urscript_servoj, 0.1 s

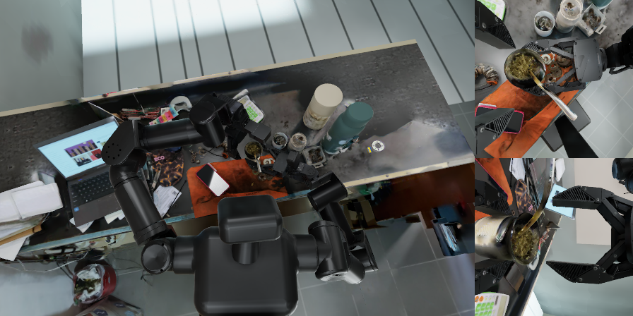R joints 11 -32 3 -141 -26 35 38, 377 -32 159, 44 87 -21, 89 -46 -1, 62. L joints 79 150 99 -113 23 49 -86, 371 -13 224, -16 -21 -97, -81 59 0, 90. Camera 8 15 1186, 32 0 -95, -1 -100 -1
servoj([0.1945, -0.5619, 0.0506, -2.4603, -0.4559, 0.6071, 0.6660]) # right
rq_move(102) # right
servoj([1.3736, 2.6201, 1.7232, -1.9777, 0.4019, 0.8617, -1.4923]) # left
rq_move(33) # left

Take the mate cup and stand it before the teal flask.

servoj([0.3758, -0.4898, -0.1516, -2.4163, -0.4824, 0.4814, 0.7358]) # right
rq_move(204) # right
